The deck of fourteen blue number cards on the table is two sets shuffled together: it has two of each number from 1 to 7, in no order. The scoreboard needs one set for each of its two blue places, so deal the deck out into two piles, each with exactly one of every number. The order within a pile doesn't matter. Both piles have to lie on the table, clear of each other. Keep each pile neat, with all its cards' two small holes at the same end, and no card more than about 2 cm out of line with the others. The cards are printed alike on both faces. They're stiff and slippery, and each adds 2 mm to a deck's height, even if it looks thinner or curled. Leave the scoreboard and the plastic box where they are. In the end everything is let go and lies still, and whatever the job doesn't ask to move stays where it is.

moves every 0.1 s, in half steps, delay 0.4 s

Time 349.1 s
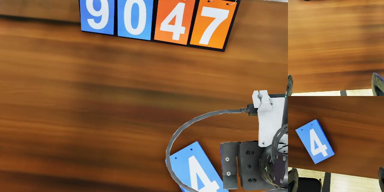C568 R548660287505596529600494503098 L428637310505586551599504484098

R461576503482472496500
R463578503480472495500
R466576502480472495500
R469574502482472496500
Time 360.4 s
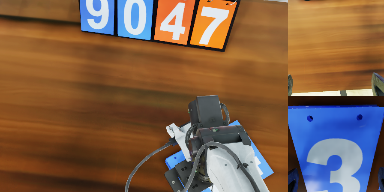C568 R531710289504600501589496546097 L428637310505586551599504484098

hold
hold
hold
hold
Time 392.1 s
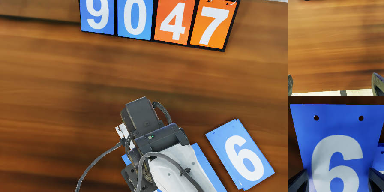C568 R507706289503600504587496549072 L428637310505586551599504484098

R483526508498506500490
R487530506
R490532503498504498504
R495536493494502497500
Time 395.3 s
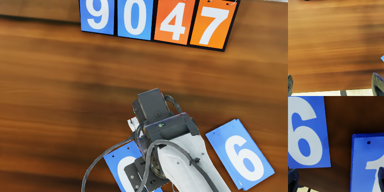C568 R512705289504600499590496542097 L428637310505586551599504484098

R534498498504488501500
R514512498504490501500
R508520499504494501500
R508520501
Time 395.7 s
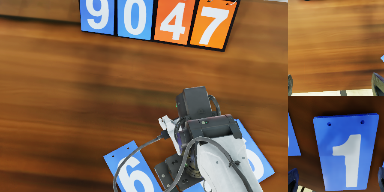C568 R528704289504600499591497542097 L428637310505586551599504484098

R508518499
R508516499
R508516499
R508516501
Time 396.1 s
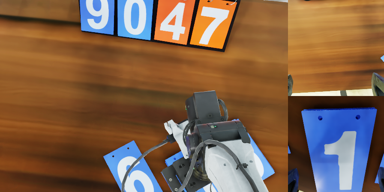C568 R530706289503600501589497545097 L428637310505586551599504484098

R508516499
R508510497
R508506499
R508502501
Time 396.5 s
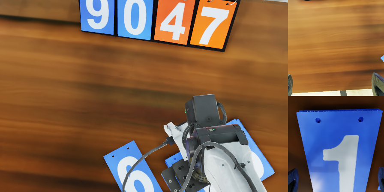C568 R530710289503600501589496545097 L428637310505586551599504484098

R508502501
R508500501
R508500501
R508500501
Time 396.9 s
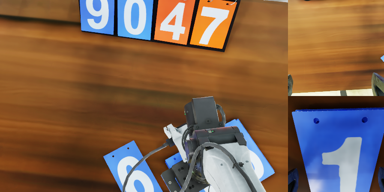C568 R530711289503600501589497545097 L428637310505586551599504484098

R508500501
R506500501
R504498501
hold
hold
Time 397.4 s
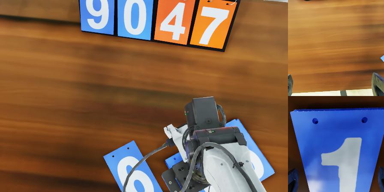C568 R530712289503600501589497545097 L428637310505586551599504484098

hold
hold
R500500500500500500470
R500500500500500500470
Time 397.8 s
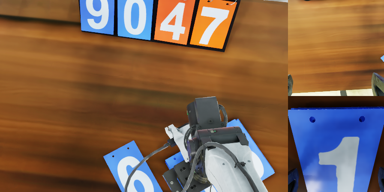C568 R531712289503600501589497546097 L428637310505586551599504484098

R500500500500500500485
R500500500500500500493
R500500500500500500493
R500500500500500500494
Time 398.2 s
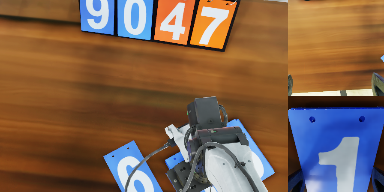C568 R531712289503600501589497546078 L428637310505586551599504484098

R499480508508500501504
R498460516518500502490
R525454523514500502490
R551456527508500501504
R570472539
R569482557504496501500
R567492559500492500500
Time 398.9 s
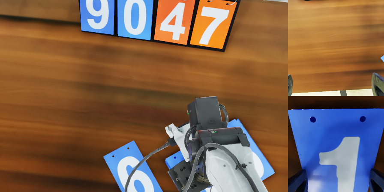C568 R531710289503600503589496546074 L428637310505586551599504484098

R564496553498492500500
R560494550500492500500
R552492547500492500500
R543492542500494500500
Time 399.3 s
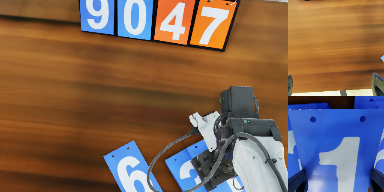C568 R543707294503600504590495543074 L428637310505586551599504484098

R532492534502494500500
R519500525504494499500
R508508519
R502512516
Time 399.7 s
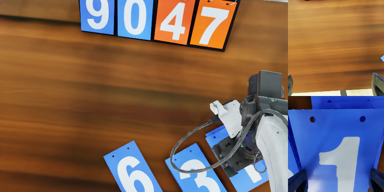C568 R552708299503600500590497544074 L428637310505586551599504484098

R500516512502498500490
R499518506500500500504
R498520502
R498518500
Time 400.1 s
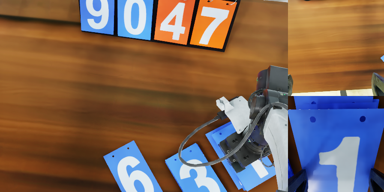C568 R556709302503600500589497546074 L428637310505586551599504484098

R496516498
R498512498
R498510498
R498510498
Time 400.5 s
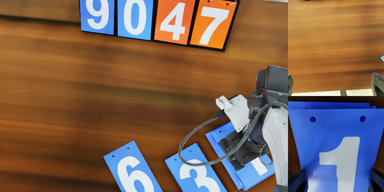C568 R556711303503600502589496546074 L428637310505586551599504484098

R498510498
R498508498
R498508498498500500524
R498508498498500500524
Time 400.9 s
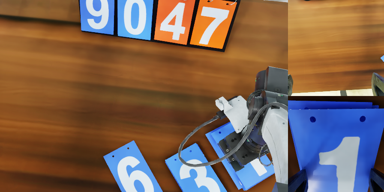C568 R556712303503600502589496546074 L428637310505586551599504484098

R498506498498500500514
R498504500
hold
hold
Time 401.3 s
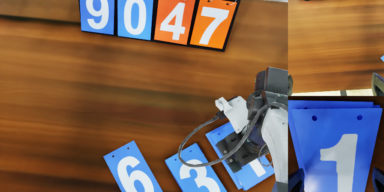C568 R556712303503600501589497546090 L428637310505586551599504484098

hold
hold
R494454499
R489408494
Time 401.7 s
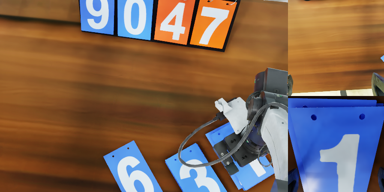C568 R556713303503600500589497546097 L428637310505586551599504484098

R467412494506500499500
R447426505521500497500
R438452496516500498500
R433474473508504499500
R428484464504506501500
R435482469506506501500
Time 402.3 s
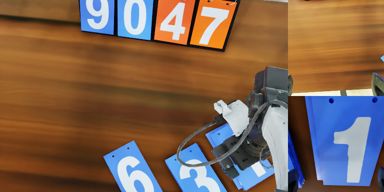C568 R553707299503600496588500547097 L428637310505586551599504484098

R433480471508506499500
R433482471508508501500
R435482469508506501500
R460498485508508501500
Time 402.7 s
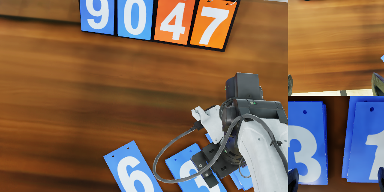C568 R542704294504600497587498549097 L428637310505586551599504484098

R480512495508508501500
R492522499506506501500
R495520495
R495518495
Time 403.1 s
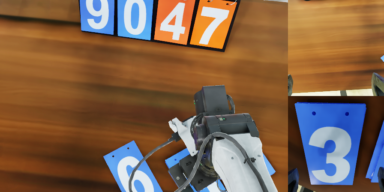C568 R532704289504600498587497549097 L428637310505586551599504484098

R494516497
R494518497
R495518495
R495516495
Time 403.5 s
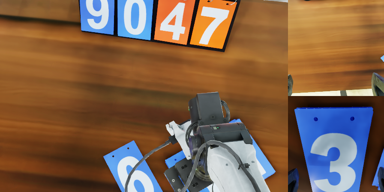C568 R531708289504600501588496547097 L428637310505586551599504484098

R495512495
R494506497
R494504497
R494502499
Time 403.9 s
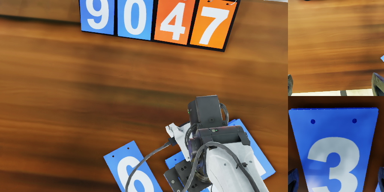C568 R531710289504600502588496546097 L428637310505586551599504484098

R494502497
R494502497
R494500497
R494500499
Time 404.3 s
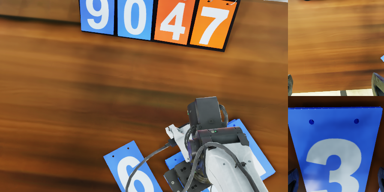C568 R531712289504600501588496546097 L428637310505586551599504484098

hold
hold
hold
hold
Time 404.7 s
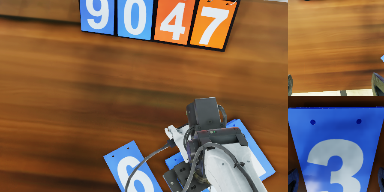C568 R531712289504600501588496547097 L428637310505586551599504484098

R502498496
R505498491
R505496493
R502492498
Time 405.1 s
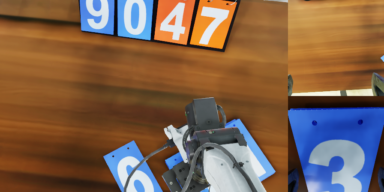C568 R531712289504600501589496546097 L428637310505586551599504484098

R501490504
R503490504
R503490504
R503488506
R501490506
